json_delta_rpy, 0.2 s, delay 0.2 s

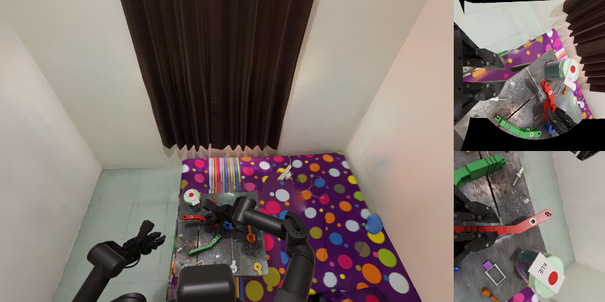R 508 42 94, 17 57 -80, 96 -28 0, 16. L 389 258 155, 56 -32 -76, -50 -86 0, 24. Camera -40 -46 1335, 65 -2 -76, 0 -100 2

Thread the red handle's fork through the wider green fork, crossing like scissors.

{"right": {"position": {"x": -8.9, "y": -6.0, "z": 7.0}, "rotation": {"roll": 7.8, "pitch": 8.3, "yaw": -4.9}, "grip": 0.00}}
